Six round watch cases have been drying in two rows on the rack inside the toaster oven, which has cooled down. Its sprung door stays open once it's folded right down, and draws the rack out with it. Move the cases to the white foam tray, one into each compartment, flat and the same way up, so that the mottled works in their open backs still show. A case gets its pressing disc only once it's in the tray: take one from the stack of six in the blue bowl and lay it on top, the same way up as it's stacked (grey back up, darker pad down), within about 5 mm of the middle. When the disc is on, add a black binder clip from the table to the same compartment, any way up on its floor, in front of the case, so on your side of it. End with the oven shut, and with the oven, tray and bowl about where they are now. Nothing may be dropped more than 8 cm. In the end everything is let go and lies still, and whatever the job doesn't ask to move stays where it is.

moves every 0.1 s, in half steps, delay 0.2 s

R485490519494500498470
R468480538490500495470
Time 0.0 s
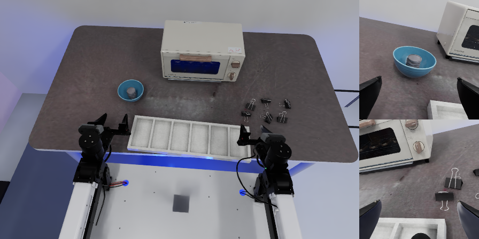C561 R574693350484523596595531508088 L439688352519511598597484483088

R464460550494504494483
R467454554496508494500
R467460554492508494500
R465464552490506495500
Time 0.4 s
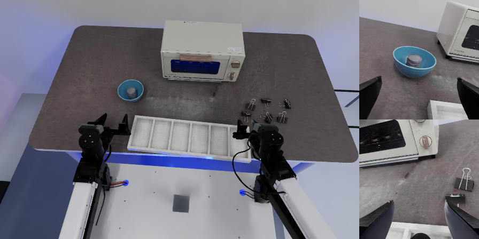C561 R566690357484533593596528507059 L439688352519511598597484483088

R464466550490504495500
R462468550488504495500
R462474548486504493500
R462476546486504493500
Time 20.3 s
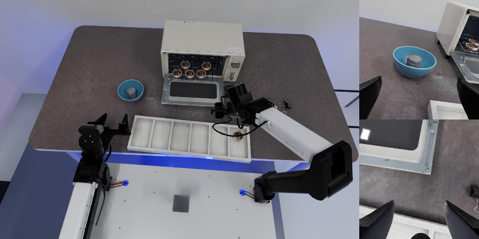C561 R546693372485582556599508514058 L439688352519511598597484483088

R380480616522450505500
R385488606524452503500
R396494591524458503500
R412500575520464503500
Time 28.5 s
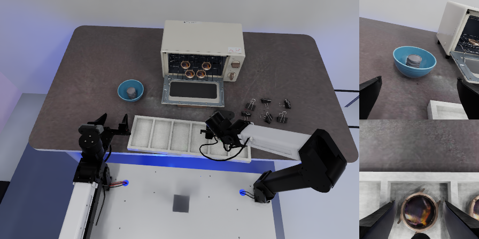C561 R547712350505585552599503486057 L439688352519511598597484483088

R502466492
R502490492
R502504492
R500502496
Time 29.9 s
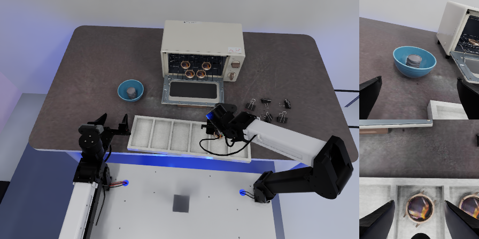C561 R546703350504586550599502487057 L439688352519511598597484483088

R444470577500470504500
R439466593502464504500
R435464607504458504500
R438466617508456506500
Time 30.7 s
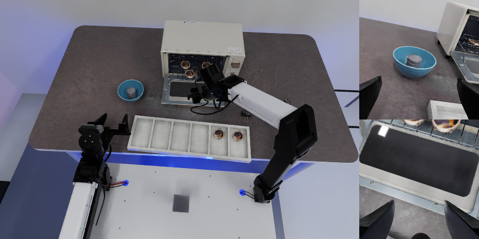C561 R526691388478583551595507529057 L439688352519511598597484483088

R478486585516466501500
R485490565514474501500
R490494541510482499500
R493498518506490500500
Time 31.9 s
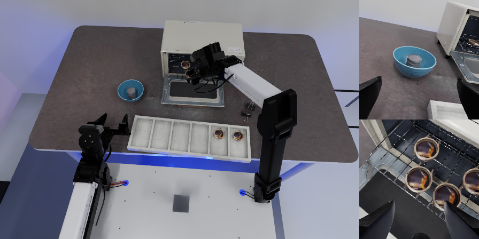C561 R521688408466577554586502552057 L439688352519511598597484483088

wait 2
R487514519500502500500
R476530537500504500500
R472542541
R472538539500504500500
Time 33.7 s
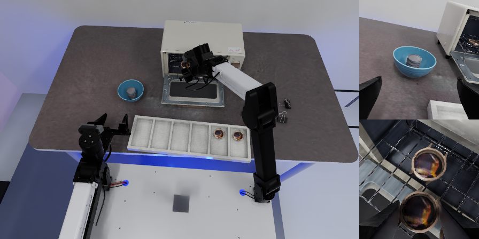C561 R515698418467578554587502550045 L439688352519511598597484483088

R518456469
R520462467
R515476481
R508488494
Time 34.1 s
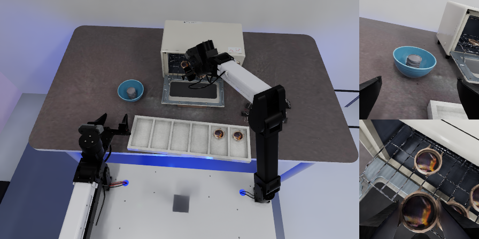C561 R518690413467577554587502550045 L439688352519511598597484483088

R504498498
hold
hold
hold
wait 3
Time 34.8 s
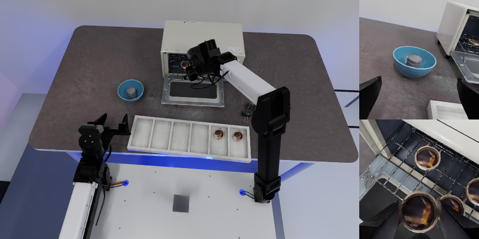C561 R518688412467577554587502550045 L439688352519511598597484483088

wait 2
R500500496
R497502482500498500490
R492506462500494498490
R487506443500490498490
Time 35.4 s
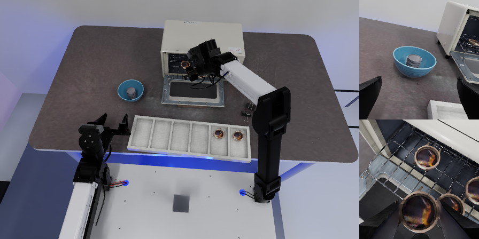C561 R519689410467578553587502550045 L439688352519511598597484483088

R486510427500488498490
R490514412500488498490
R495520402498486498490
R499524396498484498490
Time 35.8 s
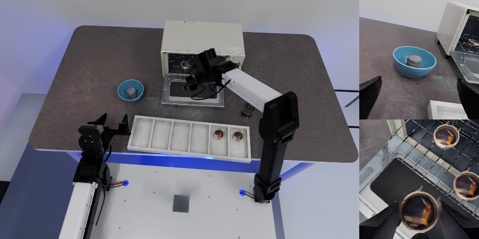C561 R517691396465580549583502556045 L439688352519511598597484483088

R505530394500484498490
R509534391500484498490
R513536395500484498490
R517536405500486498490
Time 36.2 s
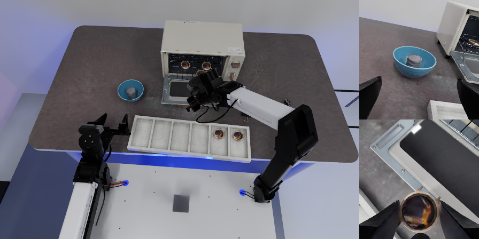C561 R519698373462582543577502564045 L439688352519511598597484483088

R518534417500488500490
R517530431500490500490
R511522449500492500490
R505512472502494502490
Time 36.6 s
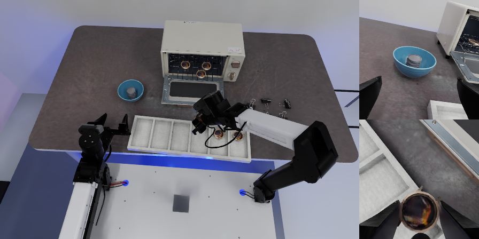C561 R524706356460583538572502570045 L439688352519511598597484483088

R499502490
R494498498
R494496500
R496498500
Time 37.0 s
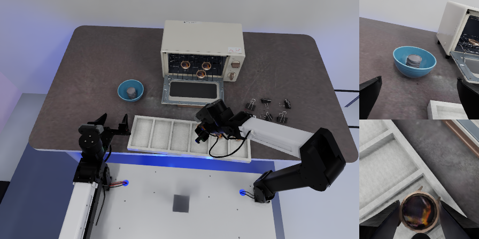C561 R525707352460583538570502571045 L439688352519511598597484483088

R496498500
R496498500
R496498500
hold
hold
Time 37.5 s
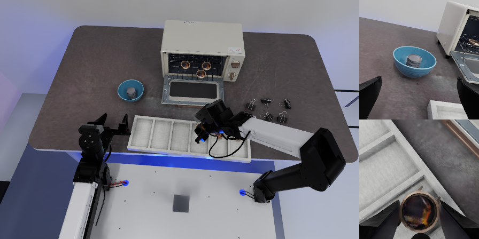C561 R524707352459583538570502572045 L439688352519511598597484483088

hold
R498526502
R496552504
R498554502
R496538506
R496518506
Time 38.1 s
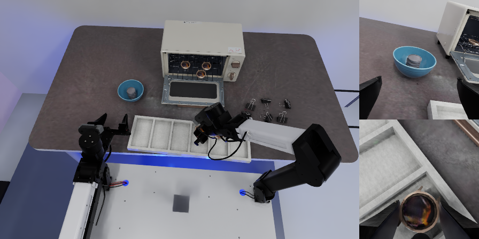C561 R524715352459583537570502572045 L439688352519511598597484483088

R498508504
R502504502500500498514
R504502500498500498508
R504480500498500498510
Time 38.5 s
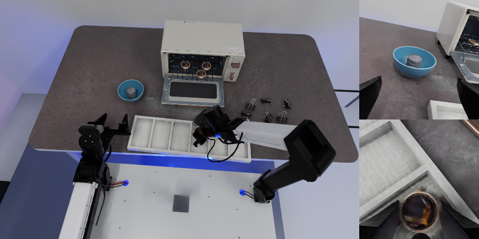C561 R523717353458582538569502572048 L439688352519511598597484483088

R504460498
R502440500
R504440496
R504466494
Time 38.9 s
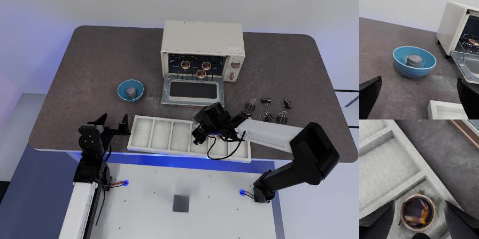C561 R523709353458582539569502572057 L439688352519511598597484483088

R506492494
R506504496
hold
hold
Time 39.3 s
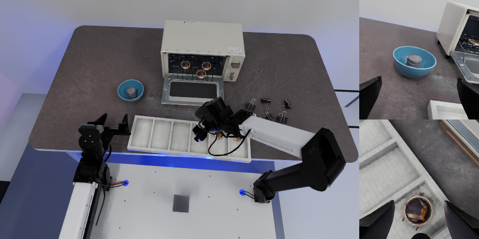C561 R523705353458583538569502572057 L439688352519511598597484483088

hold
hold
hold
hold
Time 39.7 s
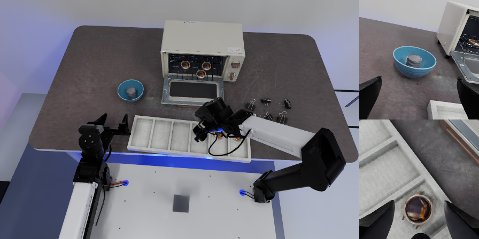C561 R524705353459583538569502572057 L439688352519511598597484483088

R498498508500504500500
R496488532502514500500
R495478564504528500500
R497468596506540500500
R502464616508552500500
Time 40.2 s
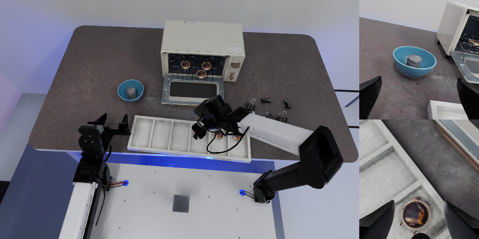C561 R522703358461582541574502567057 L439688352519511598597484483088

R507460630510560501500
R513462636512564503500
R519466635512564505500
R524472627514562505500
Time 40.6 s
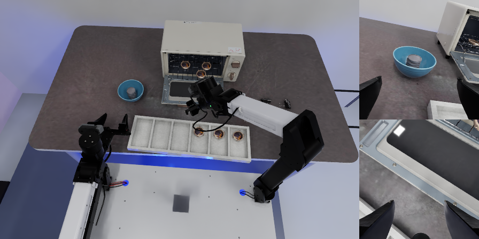C561 R522695383477579557592499538057 L439688352519511598597484483088

R528478613514558505500
R529484593512552505500
R526490569510540505500
R518496541508526504500
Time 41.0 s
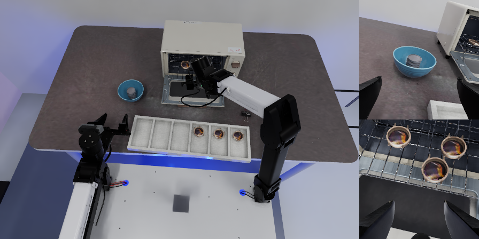C561 R526689405496572569600502504057 L439688352519511598597484483088

R511500517504514500500
R504502506502506498500
R504502502
R504504502
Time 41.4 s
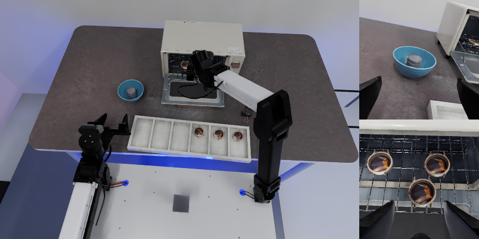C561 R528688410502570572600504493057 L439688352519511598597484483088

R504504502
R504504502
R502504500
hold
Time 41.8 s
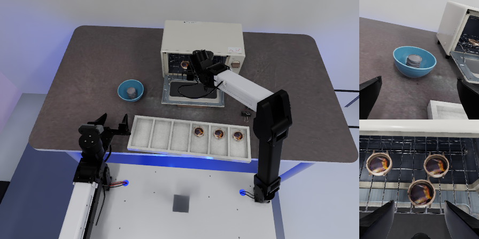C561 R528688410503570572600503493057 L439688352519511598597484483088

hold
hold
R503518514
R505536528
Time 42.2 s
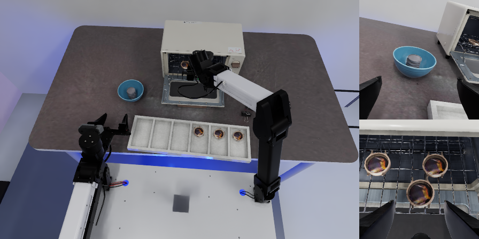C561 R528689410504570572600503492057 L439688352519511598597484483088

R506542536
R502534536
R496524532
R496522530
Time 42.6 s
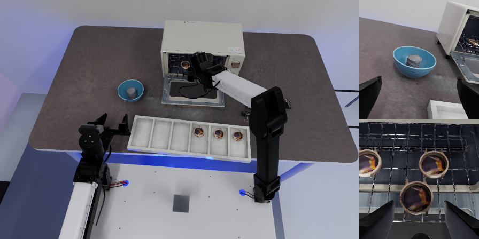C561 R530696415505570571600502491057 L439688352519511598597484483088

R497512520500498502475
R496502508500498502475
R498502502500498502486
R498502500500498502488
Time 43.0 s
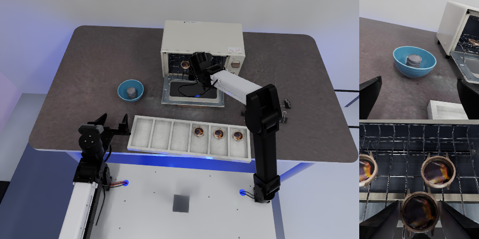C561 R529699419505570571600502491045 L439688352519511598597484483088

R498500500500498502488
R498500500500498502488
R498478496
R497454490
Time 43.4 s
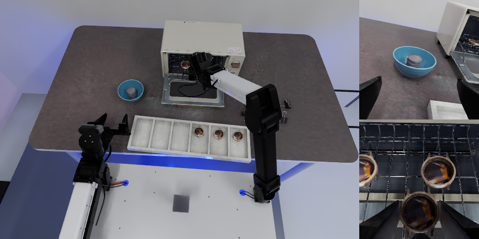C561 R529699419505570572600502491045 L439688352519511598597484483088

R497436482
R497428476
R499458482
R504482492
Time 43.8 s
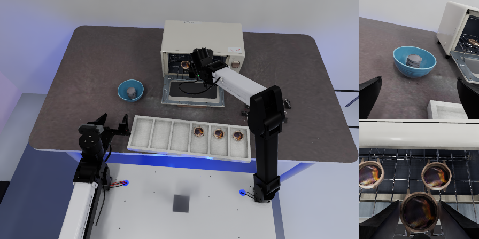C561 R529690416503570571600503493045 L439688352519511598597484483088

R504496498
R504496500
R504494500
R502496500
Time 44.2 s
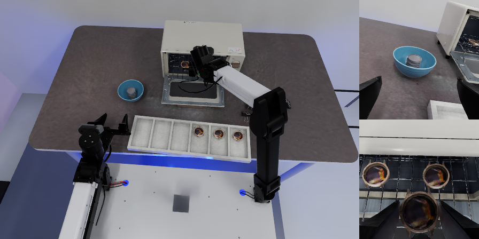C561 R529688415503570571600503493045 L439688352519511598597484483088

R500496500
R500496500
hold
hold
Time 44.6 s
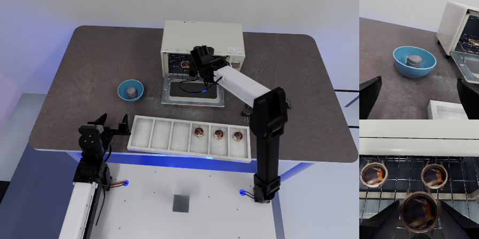C561 R529688415504570571600503492045 L439688352519511598597484483088

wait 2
R494502494498496500490
R477508475496488498490
R453520446494474496490
R432532415490458497490
R423538394490448499490
R422540378490442499490
R425542366490436499490
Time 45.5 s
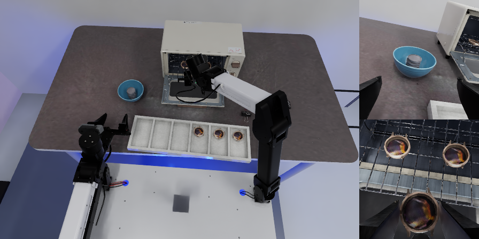C561 R519693400491574566599500513045 L439688352519511598597484483088

R435544357490434499490
R449544356492438498490
R461540366494442500490
R472534383496450500490
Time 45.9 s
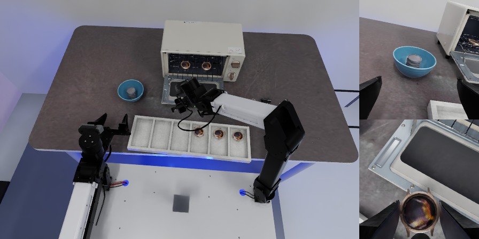C561 R507702373469579553586500550045 L439688352519511598597484483088

R481526411498460502490
R489514444498474502490
R493504476500486504490
R494498494500494504490
